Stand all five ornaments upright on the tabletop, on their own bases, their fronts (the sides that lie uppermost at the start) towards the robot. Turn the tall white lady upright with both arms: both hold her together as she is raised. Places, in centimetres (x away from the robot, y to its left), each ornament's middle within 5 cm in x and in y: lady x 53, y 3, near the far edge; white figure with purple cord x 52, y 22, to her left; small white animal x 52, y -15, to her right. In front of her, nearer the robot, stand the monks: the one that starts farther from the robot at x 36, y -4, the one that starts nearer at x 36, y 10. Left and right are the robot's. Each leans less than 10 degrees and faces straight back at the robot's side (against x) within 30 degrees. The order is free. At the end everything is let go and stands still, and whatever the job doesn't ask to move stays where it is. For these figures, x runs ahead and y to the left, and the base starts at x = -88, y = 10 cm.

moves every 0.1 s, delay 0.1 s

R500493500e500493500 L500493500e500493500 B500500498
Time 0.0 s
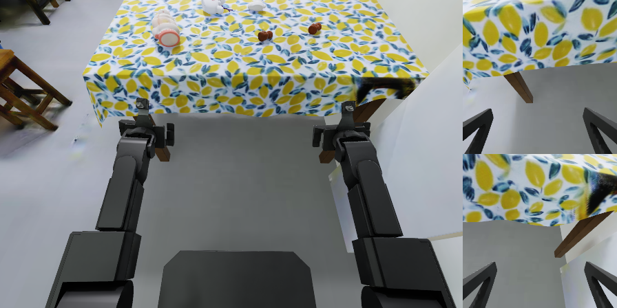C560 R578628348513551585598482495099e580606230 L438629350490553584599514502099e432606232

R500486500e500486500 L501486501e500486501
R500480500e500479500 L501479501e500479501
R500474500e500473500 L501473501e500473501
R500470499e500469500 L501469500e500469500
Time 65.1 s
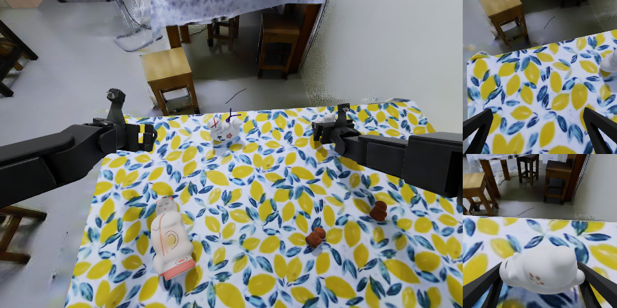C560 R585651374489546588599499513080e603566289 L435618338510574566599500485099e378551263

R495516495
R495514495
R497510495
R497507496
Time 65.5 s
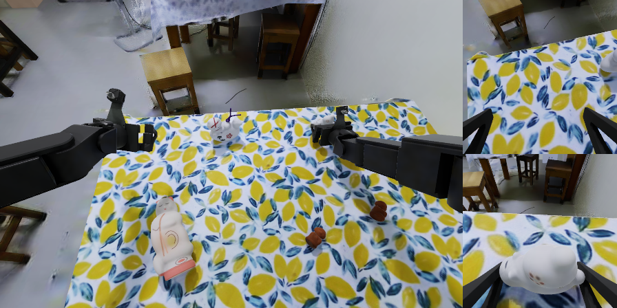C560 R584654374489546588599499513080e600567289 L435618338510574566599500485099e378551263

R496507496
R496507496
R495506496
R495505496
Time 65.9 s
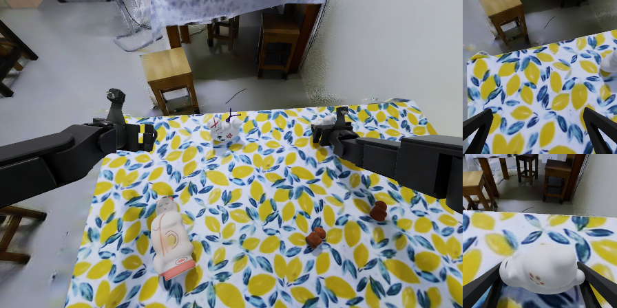C560 R585654374489547588599498513080e600568289 L435618338510574566599500485099e378551263

R497503498
R498502498
R498502498
R498502498
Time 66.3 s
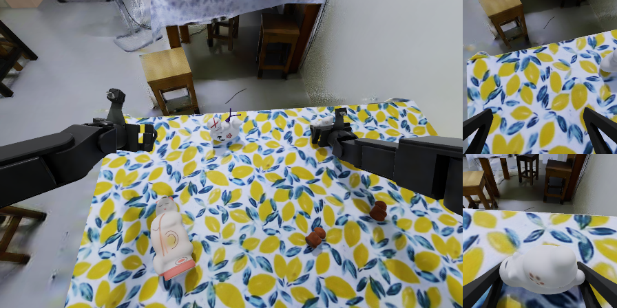C560 R584655374489546588599498514080e599568289 L435618338510574566599500485099e378551263

R498502498
R499501499 L501501497497499499500
R499500500 L502503495493498498500
R499500500500500500522 L504504491488497497500
R499500500500500500522 L506503490485496495500
R500498496500500500520 L508500492484495495500
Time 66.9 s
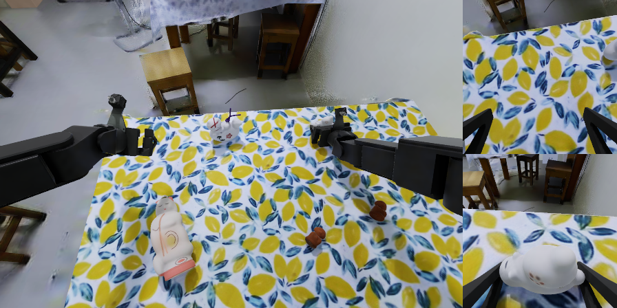C560 R584655374489546588599498513088e599568289 L434623332510584554599495489099e378550263

R497497491 L507500493485495496500
R498493485 L511502494485496495500
R502490480 L509505492483495495500
R509487479 L504505495483494496495
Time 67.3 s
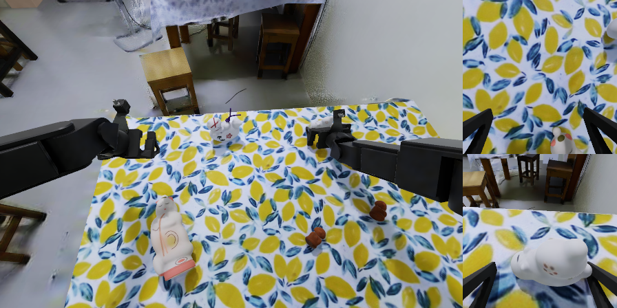C560 R582654371489546588599498514099e602568287 L437625325513594530599487498099e379550266

R507486480 L502505496484494496495
R499487481 L503506496484493496493
R493489482498498501500 L503506494483493497500
R482491479496497502500 L503505497485495497494
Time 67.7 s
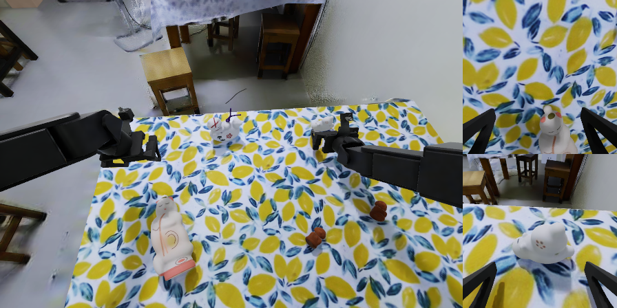C560 R584650364490547588599498513099e610564283 L439628318517598505598482510092e381551269

R475491477494496502500 L502505499488495497500
R471491477494496502500 L501506498489495498500
R470489478494496502500 L502506497489496498500
R470489478494496502500 L503505497489496498500
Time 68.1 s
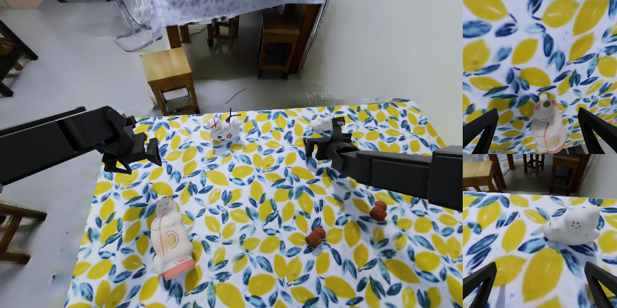C560 R574650356486554583599500517099e612563282 L440631315522597487596480519087e383552271

R471488478494496502500 L501505497489496499500
R481487487496497501500 L501504500492497499500
R480486488497497501500 L501504500493497499500
R480486486496498501500 L502504497490497498500
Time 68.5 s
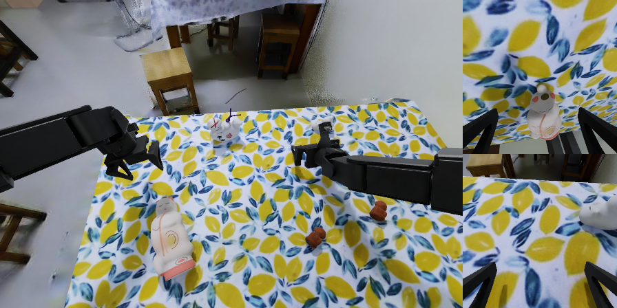C560 R563649347482560577598503521099e613563282 L441632312526593475595481526087e385553273

R471487480494497502500 L503506496488497498500
R477488486496497502500 L501505500493497500500
R476488487496497502500e500498500 L501504500493497500500
R473488484495497501500e498500502 L502504496490496498500
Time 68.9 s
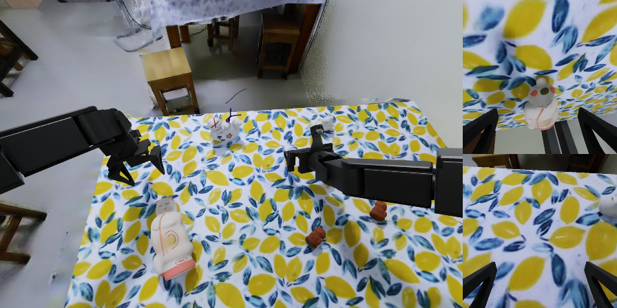C560 R555648340480566572597504523099e612562283 L442634308530588463593482531087e387555275

R462485481495496504500 L503506496488496498500
R468490483496496504500 L501505498492497499500e508495513
R471490483496497503500 L501506498492497500500e508493514
R473491481494498501500 L498504499491498500500
